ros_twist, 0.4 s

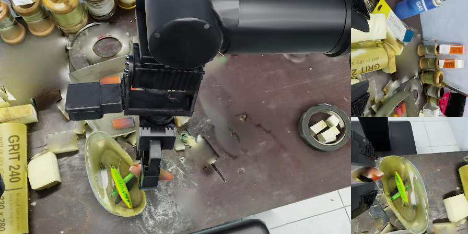R 276 27 142, -34 28 -90, 92 -10 -38, 28. L 374 331 144, 79 -22 -57, -26 -96 0, 82. Camera 167 -3 767, 30 -8 -95, -26 -97 0

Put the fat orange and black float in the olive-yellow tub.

right_twist: {linear: {x: -0.015, y: 0.132, z: -0.009}, angular: {x: 0.42, y: -0.06, z: 0.25}}
right_gripper: {position: 0.016}
left_twist: {linear: {x: 0.000, y: 0.000, z: 0.000}, angular: {x: 0.00, y: 0.00, z: 0.00}}
left_gripper: {position: 0.082}
